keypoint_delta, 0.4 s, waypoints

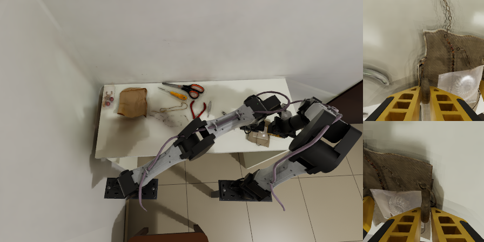R 418 821 284, -25 97 6, 93 26 -27, 9. L 328 823 308, 28 96 7, 93 -26 -25, 9. Camera 839, 1 92 38, 100 -1 0

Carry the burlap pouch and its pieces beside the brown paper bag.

R499498500505501498495498501 L499497500496501500506499497
